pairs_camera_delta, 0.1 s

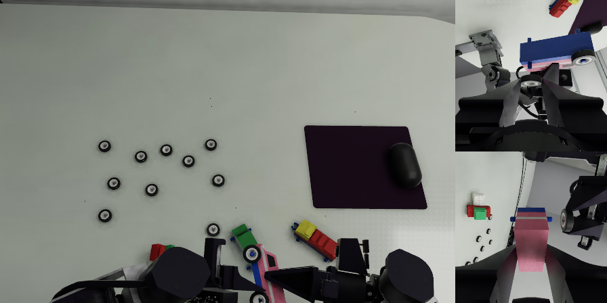R 70 193 662, -98 -13 17, -13 -23 -96, 31. L 42 213 608, 80 18 58, 7 -97 22, 27. Camera 885, 1 -46 -89

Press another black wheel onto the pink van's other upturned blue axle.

R: position x=+0 y=+0 z=+0 rotation rx=+0.1 ry=+0.0 rz=+0.0 grip=-14 | L: position x=+1 y=+3 z=+4 rotation rx=-0.4 ry=-0.5 rz=+0.3 grip=-13
